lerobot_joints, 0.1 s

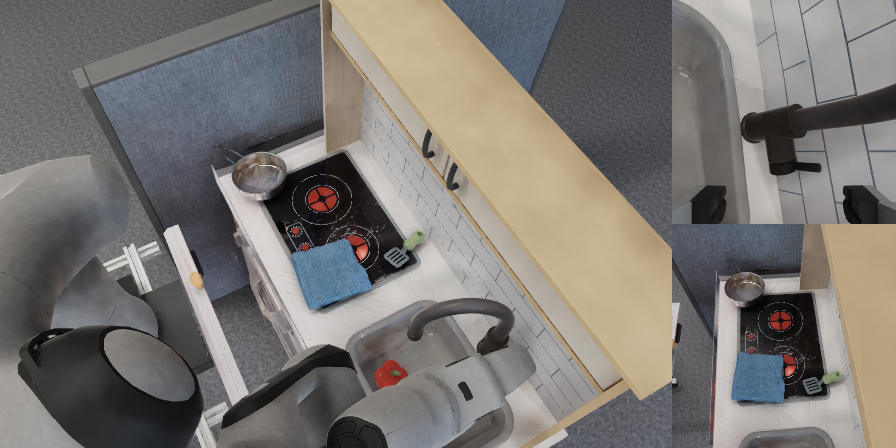R joints -94 57 36 -128 -68 204 -46, 453 -327 80, 80 8 -60, 61 -16 78, 66. Camera 163 -432 893, 24 44 -86, 88 -47 0
{"j1.pos": -94.0, "j2.pos": 56.9, "j3.pos": 36.0, "j4.pos": -128.3, "j5.pos": -67.7, "j6.pos": 204.4, "j7.pos": -45.5, "grip.pos": 85}

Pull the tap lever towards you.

{"j1.pos": -94.1, "j2.pos": 57.5, "j3.pos": 36.7, "j4.pos": -127.5, "j5.pos": -68.5, "j6.pos": 203.5, "j7.pos": -45.4, "grip.pos": 86}
